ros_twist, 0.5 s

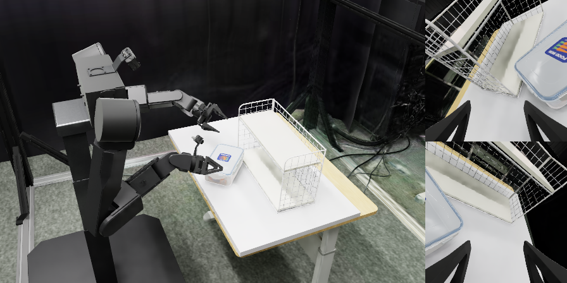R 350 -102 138, 92 -25 -31, -3 -82 57, 65. L 486 178 134, 61 -73 -31, -73 -36 -58, 66. Camera -118 -1215 1084, 31 76 -57, 93 -37 0

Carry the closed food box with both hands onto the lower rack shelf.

right_twist: {linear: {x: -0.040, y: 0.055, z: -0.021}, angular: {x: -0.25, y: 0.07, z: 0.00}}
right_gripper: {position: 0.060}
left_twist: {linear: {x: 0.015, y: -0.021, z: -0.019}, angular: {x: 0.12, y: -0.22, z: -0.43}}
left_gripper: {position: 0.060}
